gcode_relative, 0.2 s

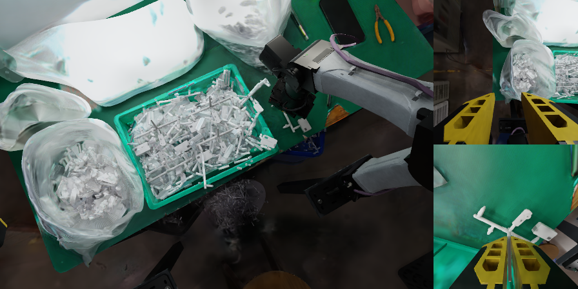R 252 -263 42, -6 -4 -100, -87 -48 7, 4. L 281 359 299, 46 1 -89, 2 -100 0, 41. Camera 152 0 749, 15 -8 -99, -48 -88 0

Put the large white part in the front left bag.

T1 G91 G1 X1.2 Y0.3 Z30.2 A-0.2 B-0.8 C4.3 S0.0
T2 G91 G1 X0.0 Y0.0 Z0.0 A0.0 B0.0 C0.0 S39.8
